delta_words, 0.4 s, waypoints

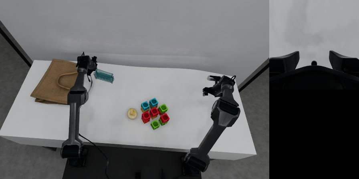R 524 968 527, 2 99 17, -99 0 12, 69. L -284 1004 766, 7 91 41, -31 41 -86, 6. Camera 1101, 1 86 50, 100 -2 0

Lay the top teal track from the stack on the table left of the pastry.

R right 0 open 1 L up 26 near 1 tipaway 2 tipright 1 close 6
